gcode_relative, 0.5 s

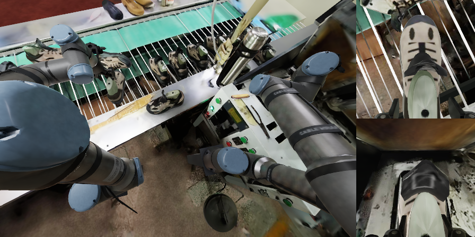R 323 -756 301, 22 -71 -68, -96 -29 0, 45. L 591 274 125, 17 -2 -99, -9 -100 0, 66. Camera 65 -7 757, 30 -16 -94, -19 -98 10

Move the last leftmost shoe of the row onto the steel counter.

T1 G91 G1 X2.6 Y-6.1 Z-65.8 A0.0 B0.0 C0.0 S6.0
T2 G91 G1 X5.4 Y-0.6 Z-29.9 A0.0 B0.0 C0.0 S25.6
